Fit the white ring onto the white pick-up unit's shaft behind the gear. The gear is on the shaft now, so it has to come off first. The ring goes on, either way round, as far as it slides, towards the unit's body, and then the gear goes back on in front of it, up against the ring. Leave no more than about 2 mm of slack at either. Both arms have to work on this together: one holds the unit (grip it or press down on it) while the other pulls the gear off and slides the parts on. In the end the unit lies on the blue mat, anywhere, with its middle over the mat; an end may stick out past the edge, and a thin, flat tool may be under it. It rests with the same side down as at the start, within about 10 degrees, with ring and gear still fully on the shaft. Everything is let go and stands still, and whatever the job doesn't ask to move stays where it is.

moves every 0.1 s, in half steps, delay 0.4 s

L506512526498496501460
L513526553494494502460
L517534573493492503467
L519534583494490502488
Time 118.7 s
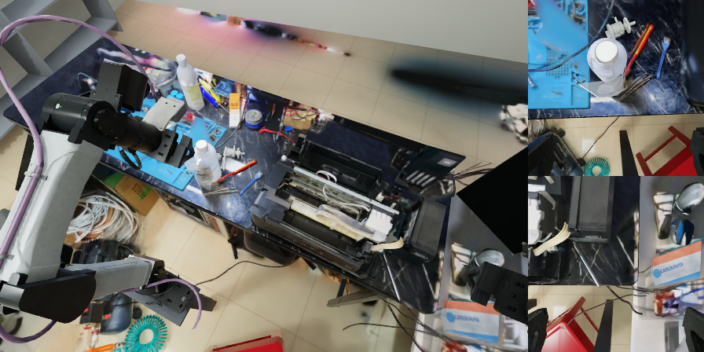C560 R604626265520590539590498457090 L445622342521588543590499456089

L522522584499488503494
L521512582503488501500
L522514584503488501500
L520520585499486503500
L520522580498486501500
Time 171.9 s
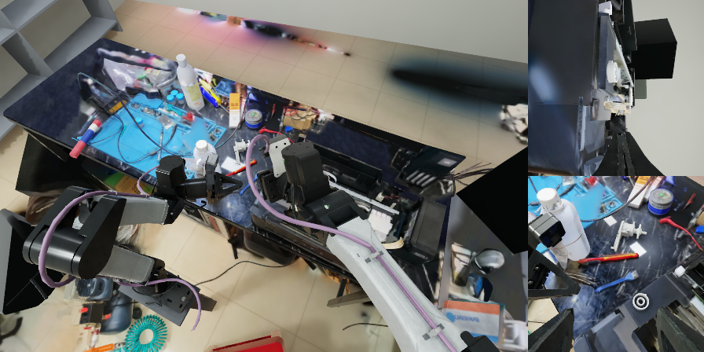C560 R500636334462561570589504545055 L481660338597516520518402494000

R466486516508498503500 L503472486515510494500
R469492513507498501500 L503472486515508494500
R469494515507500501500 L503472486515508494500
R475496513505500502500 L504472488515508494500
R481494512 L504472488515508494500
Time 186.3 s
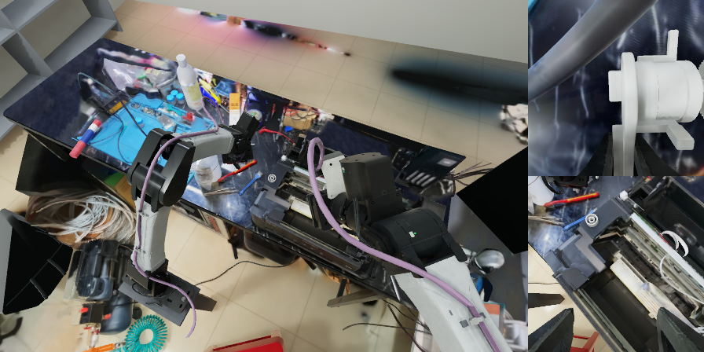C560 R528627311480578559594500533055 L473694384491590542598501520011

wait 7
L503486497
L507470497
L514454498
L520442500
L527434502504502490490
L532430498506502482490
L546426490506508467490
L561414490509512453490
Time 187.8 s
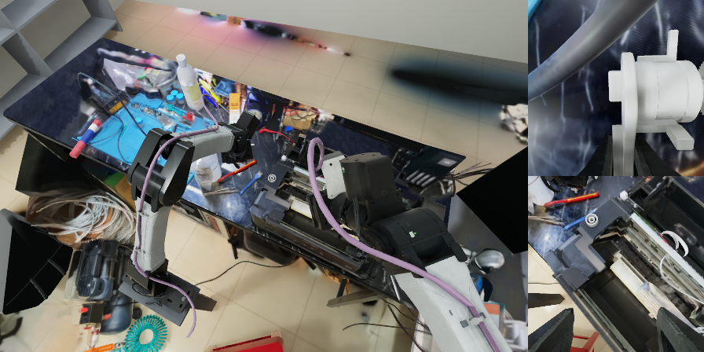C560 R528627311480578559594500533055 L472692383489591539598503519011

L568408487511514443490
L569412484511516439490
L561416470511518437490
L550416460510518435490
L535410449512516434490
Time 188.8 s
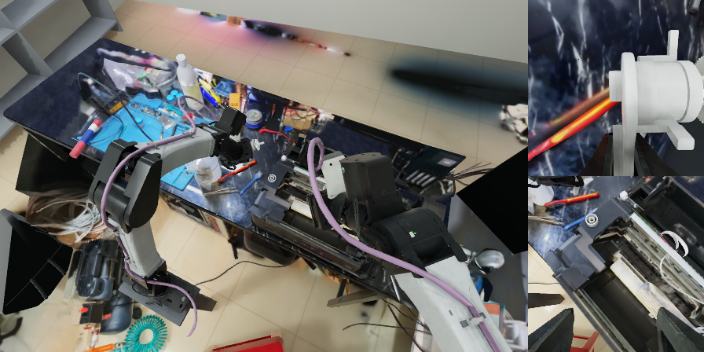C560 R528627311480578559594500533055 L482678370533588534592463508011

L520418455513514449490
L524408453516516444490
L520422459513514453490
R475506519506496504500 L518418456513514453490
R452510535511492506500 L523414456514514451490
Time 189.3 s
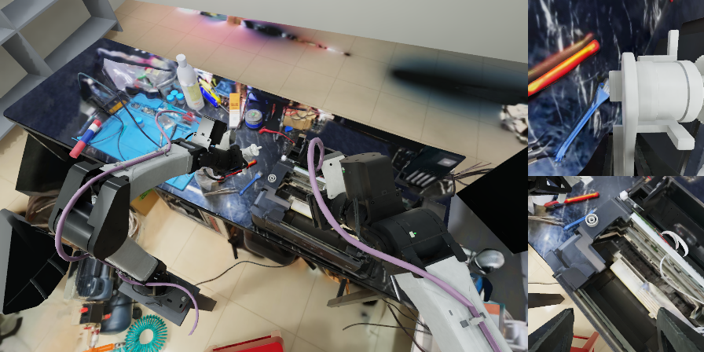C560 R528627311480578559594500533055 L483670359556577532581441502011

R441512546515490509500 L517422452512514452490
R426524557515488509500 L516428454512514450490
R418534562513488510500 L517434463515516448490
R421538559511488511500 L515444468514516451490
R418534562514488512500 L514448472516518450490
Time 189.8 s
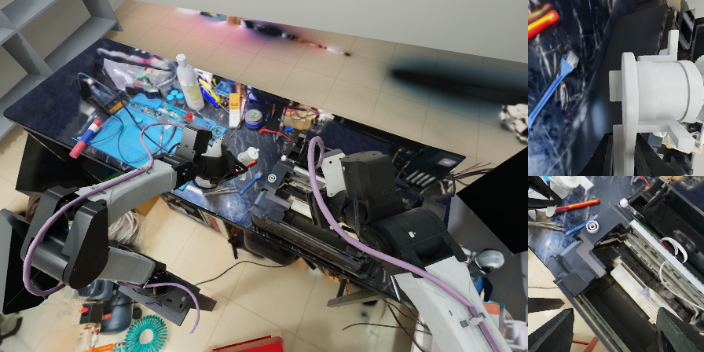C560 R527626313478575562594500533055 L483663349573562529565424498011

R416526563516488513500 L517446478519518447490
R419522560516488513500 L516448482521518450490
R414520559517486515500 L516452480518520449490
R415512561519486514500 L514454481518520449490
R417504561520488516500 L510456478521518450490
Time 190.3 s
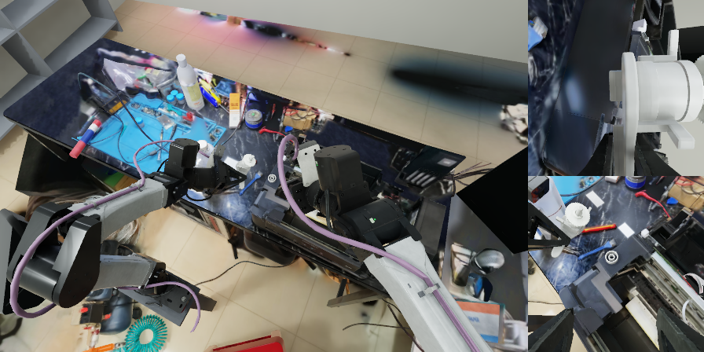C560 R515629323471569566592501540055 L483662342586544524546411498011

R434500545516490513500 L509450481521516463490
R440500533513492510500 L508438488525512472490
R444500527509494507500 L507434495526510480490
R442502526507496506500 L504448494522508486490
R448510521504496505500 L501460493518506490490
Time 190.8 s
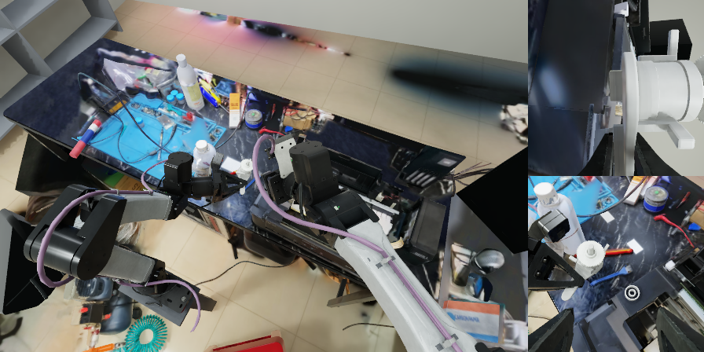C560 R503634332463562569589502546055 L484664339595523519524403498011

R457514516 L501466493516506491490
R462516514 L501466493516506491490
R465514515 L501466493516506491490
R464514513 L501468493514504492490
R465516515 L501470493514504492490
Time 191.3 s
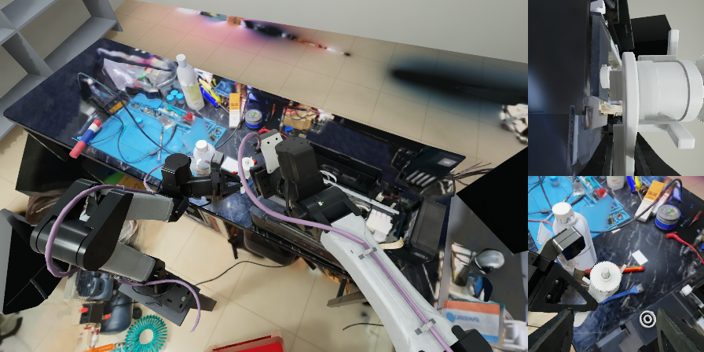C560 R496633335458558570587502550055 L485660339597516518517402493011

R465518515 L501470493512504493490
R470518512 L501472493512504493490
R478520509 L501474491513504495490
R482518510 L501472491513504495490
R484518509 L501474491513504495490
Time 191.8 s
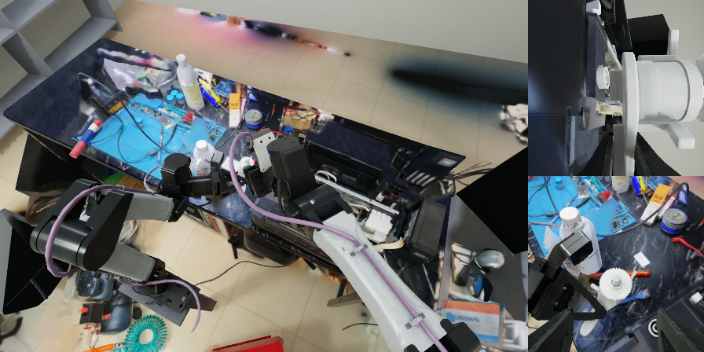C560 R492633336457557570586502551055 L485660339597515518516402492011

R484518509 L501474491513504495490
R484518509 L501474493513504495490
R484518509 L501474493513504495490
R484518509 L501472491513504495490
R484520509 L501472493513504495490
R486520508 L501474491513504495490
R487518505 L501474491513504495490
R489510505 L501474491513504495490
R489510505 L501472493513504495490
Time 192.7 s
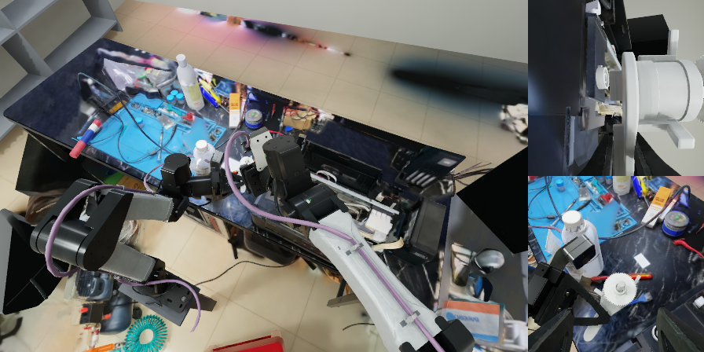C560 R490633337457556571586502550055 L485659339597515518516402492011

R489508505 L501474491513504495490
R489510505 L501474493513504495490
R489510505 L501476493513504495490
R489510505 L500476494513504495490
R489510505 L500476494513504495490
R489508505 L501476491513504495490
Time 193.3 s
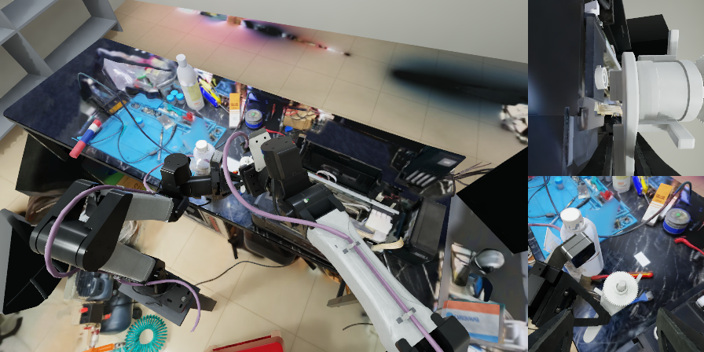C560 R490634337458557570587503550055 L485659339597515518516402492011

R491508504 L501476493513504495490
R493504505 L500476494511504495490
R498500505 L500476494511504495490
R498498505 L500478494511504495490
R498498505 L500478494511504495490
R498500505 L500478494511504495490
R498498505 L500478494511504495490
R498500505 L500478494511504495490
R498500505 L500480494511504495490
R498500505 L500484496509502496490
R497500503 L501492497
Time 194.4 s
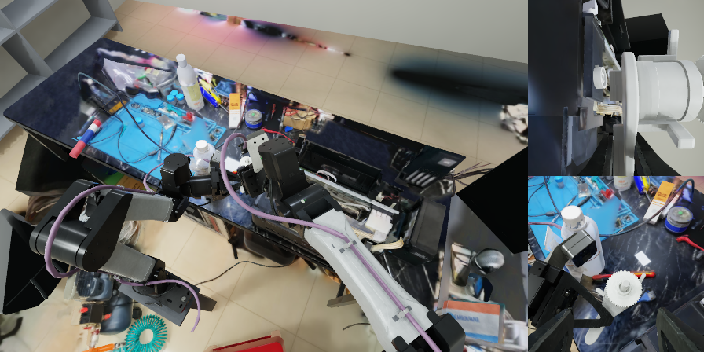C560 R489635337458557570587503550055 L485659338597514517516402491011

R497500503
R497500503
hold
hold
hold
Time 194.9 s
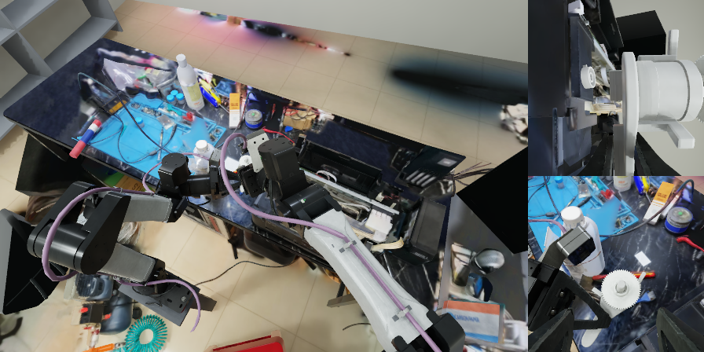C560 R489635337458557570587503550055 L485656338598511517514402487011

hold
hold
hold
hold
hold
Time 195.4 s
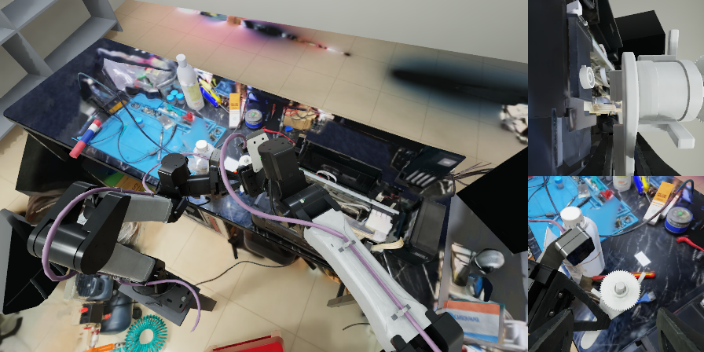C560 R489635338458557570587503550055 L485656338598511517513402486011

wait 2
R497508508
R494516518
R490524524
R491530525498502501500
R494522518
R497514514
R497508514
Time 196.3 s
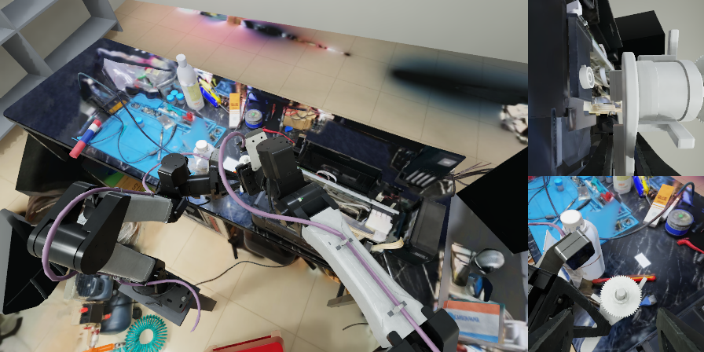C560 R488636339458556571587503550055 L485656338598511517513402486011

R497504514
R497508514
R498514512
R498514512
R496514512
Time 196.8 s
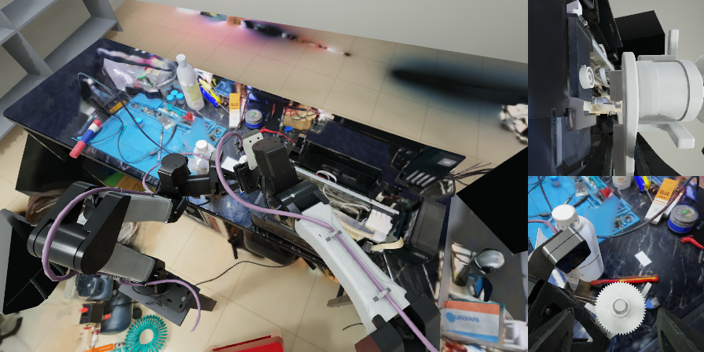C560 R486641342458557570587504549055 L485656338598511517513402486011

R499508509
R500504506
R503502503
R503500503
R503500503
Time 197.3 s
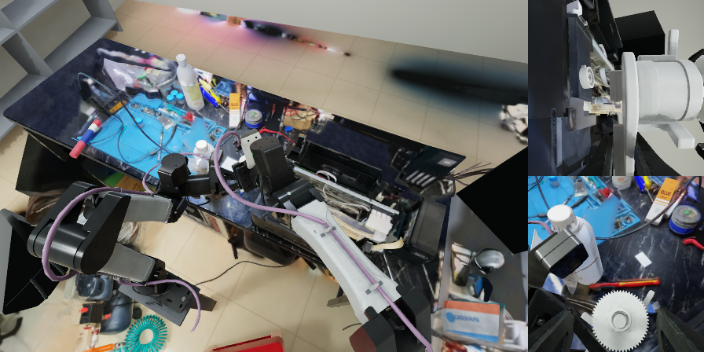C560 R485643345458557570587504549055 L485656338598511517513402486011

R503502503
R503502503
R503502501
R503504501
R503504501
R503504501
R503504501
R503504501
R503504501
R503502501
R503502501498500501494
R504502500498500501494
R503500501500500500488
R503500501500500500488
R503500501500500500488
R502500499498498501488
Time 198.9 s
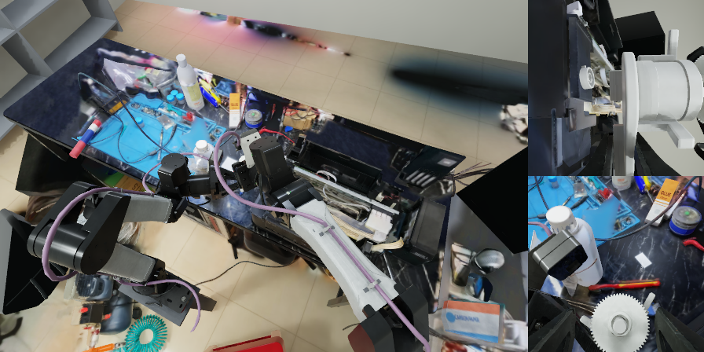C560 R484643345458557571587504549051 L485656338598511517513402486011

R499500498498498501488
R500500500498498501488
R499500498498498501494
R501500497498498501494
R501500497498498501494
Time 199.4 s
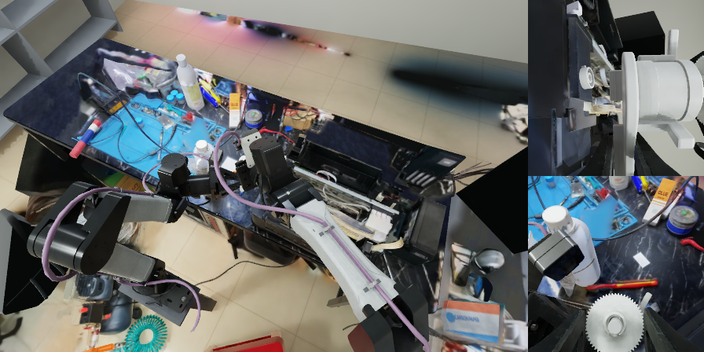C560 R485644345459557571588503548037 L485656338598511517513402486011

R501500497498498501504
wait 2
R501494497502498499500
R501488497506498498500
R502478495
R504470494
R506460493
R507450491
R509442490
R508438488
R510434487
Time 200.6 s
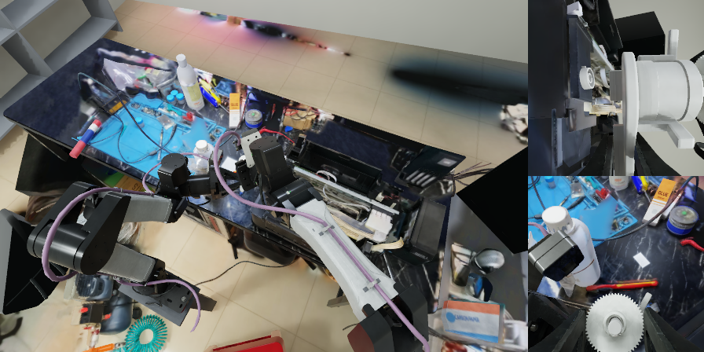C560 R485643346459557571588503548037 L485656338598511517514402486011

R510432487506498500500
R509432485506498500500
R509430485506498500500
R509440485506498500500
R508450488506498500500
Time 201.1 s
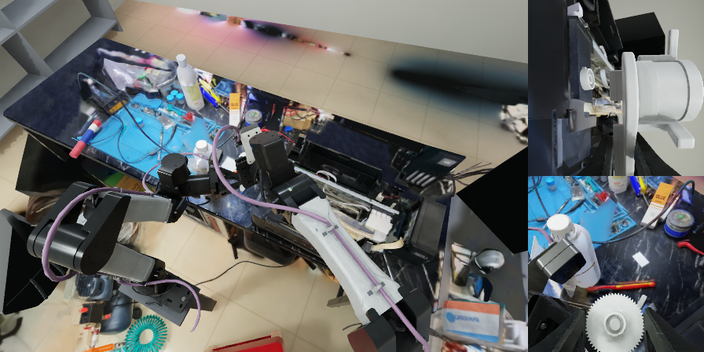C560 R485639345459557571588503548037 L485656338598511518514402486011

R510468487
R509470485
R508468488
R508468488
R508468488
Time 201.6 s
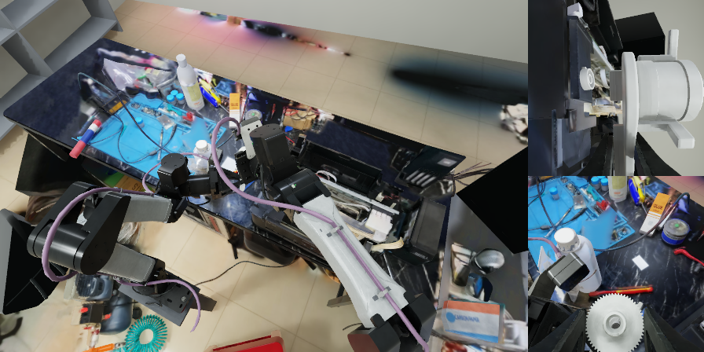C560 R486633345459556572588503548037 L485656338598511517513402486011

R508468488
R508468488
R508468488
R508468488
R508468488
R508468488
R505470491
R504478494
R503492497
hold
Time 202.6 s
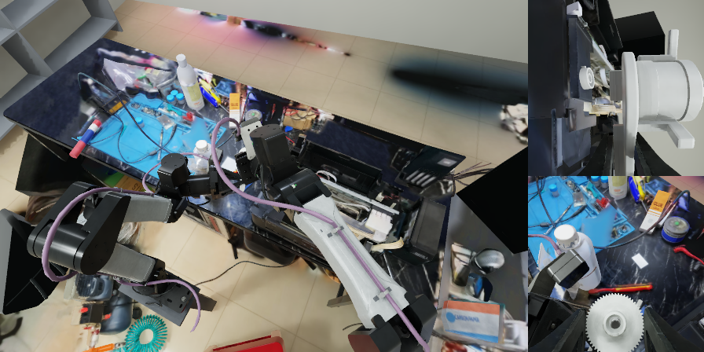C560 R486633344459557572588502548037 L485656338598511517513402486011

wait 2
R528502510497498499500
R556508520495498498500
R556508520495496498500
R567518526494496496500
R562528524493492494500
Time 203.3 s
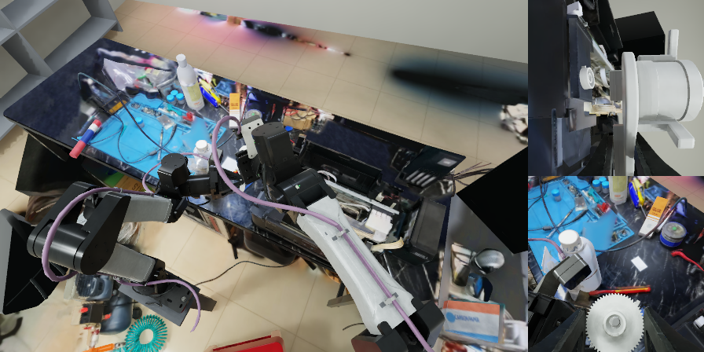C560 R486630343459556572587501549037 L485656338598511517513402486011

R539526516494492496500
R526550515491488495500
R519574520486488493500
R517590521484488492500
R520616526480488489500
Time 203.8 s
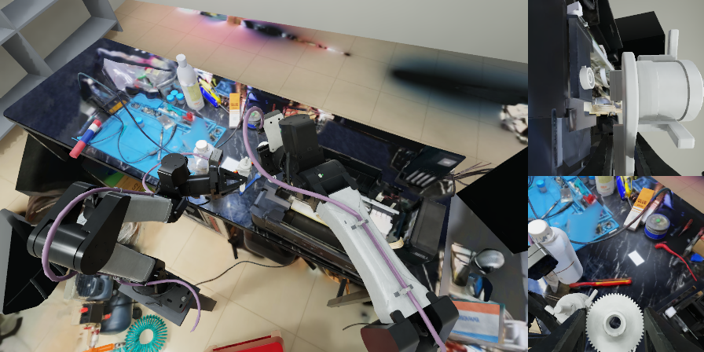C560 R499632348460559570587501549037 L485656338598511517513402486011

R524634527477488486500
R523630525478488488500
R519620520480488489500
R514608514482490492500
R509594511484490494500
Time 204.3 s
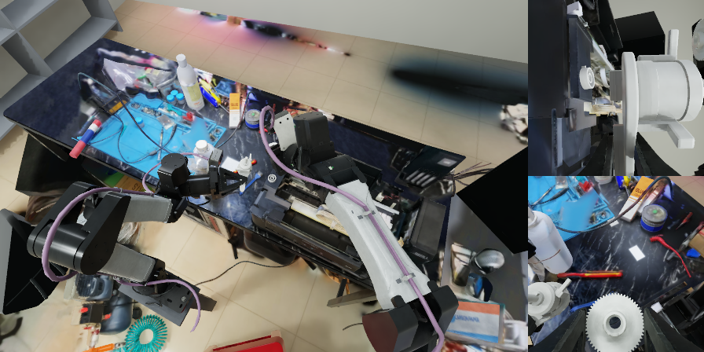C560 R505639351459563566585500553037 L485656338598511517513402486011

R503586507488492496500
R500580504490496498500
R499576503491496499500
R499578503491498499500
R499572503493498499500
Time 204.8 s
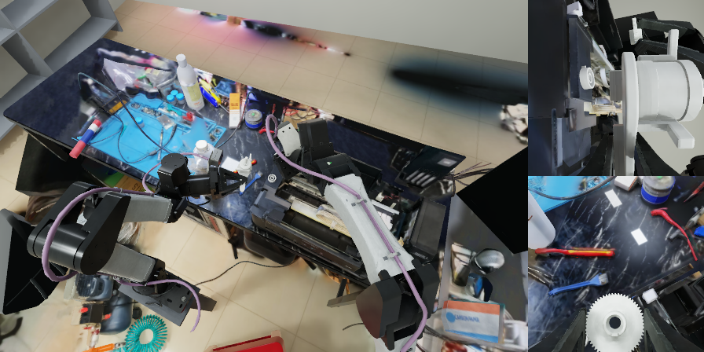C560 R509653355460570559582499557037 L485656338598511517513402486011

R499570503494498500500
R499570503494498500500
R499568503494498500500
R500560504
R499554503494500500500
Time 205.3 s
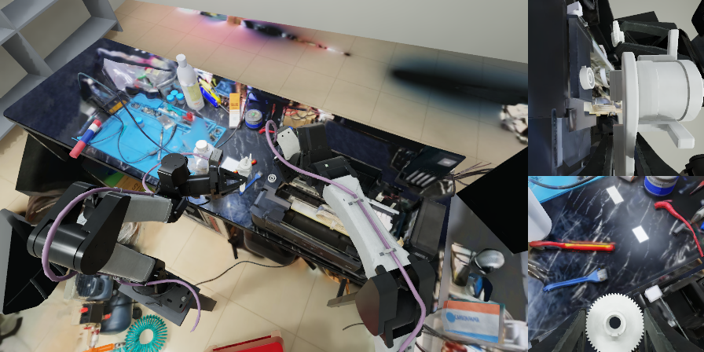C560 R509658355459571558581499558037 L485656338598511517513402486011

R499552503494500500500
R500552500491500499500
R500554500491500499500
R502554499491500499500
R502554499491500499500
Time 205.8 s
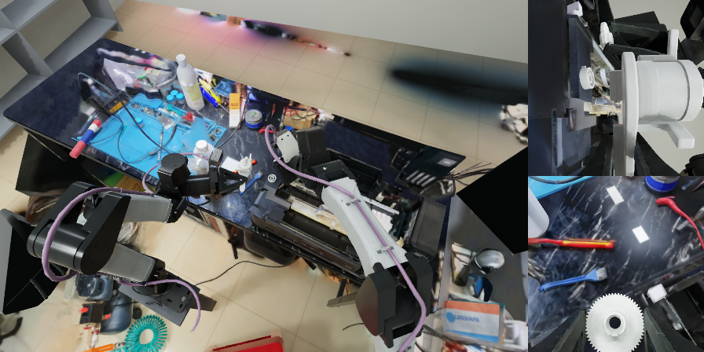C560 R509661355459570558581499558037 L485656338598511517513402486011

R500554500491500499500
R500554500491500499500
R502554499491500499500
R502554499491500499500
R500554500491500499500
R502554499491500499500
R502554499491500499500
R499554498491500499500
R502554499491500499500
R500500500500500500500
hold
hold
hold
hold
R500500500
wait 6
R500508500
R500518500497500499500
R500526500
R500532500496500500500
R502534499
R500534500
R500534500
R500534500
R500534500
R500534500
R499534498
R501530497
R500524500
R500524500496500500500
R500530500
R500536500494500500500
